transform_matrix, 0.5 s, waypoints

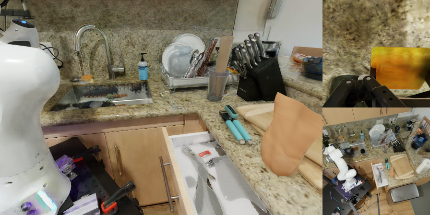R 114 628 233, -12 51 -85, -98 -21 1, 67. Camera 39 -431 515, 62 63 -46, 71 -70 -1
matrix: 0.176 -0.977 -0.119 0.114 -0.834 -0.212 0.510 0.628 -0.523 0.009 -0.852 0.233; gripper: 0.067

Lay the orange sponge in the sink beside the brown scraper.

matrix: -0.178 -0.980 0.090 0.299 -0.834 0.199 0.514 0.577 -0.522 0.017 -0.853 0.236; gripper: 0.027
